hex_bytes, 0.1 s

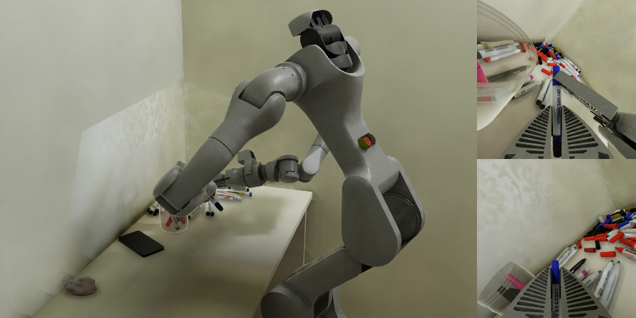R -127 778 1863, -88 32 36, 48 60 64, 14. L -104 799 1804, 17 53 83, 73 -64 26, 15. Base. Camera 894, 0 34 94, 100 0 0

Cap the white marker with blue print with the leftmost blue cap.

7F28097F77FA7FC7FBFFF7F9800800800800800FFF800800800
